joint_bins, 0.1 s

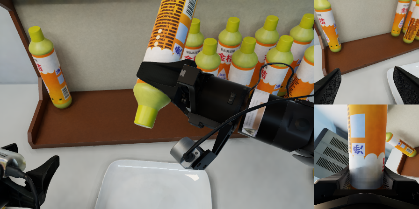R joints 36 84 -48 -39 -37 -90, 301 38 308, 51 86 -2, 45 -29 -85, 46. L joints 16 51 -10 71 -35 -56, 261 245 175, 89 -29 -36, -31 -95 0, 76. Camera 22 32 550, 69 0 -72, -1 -100 -1

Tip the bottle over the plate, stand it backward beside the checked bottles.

133 138 117 160 123 142 2 128 128 128 128 128 128 200
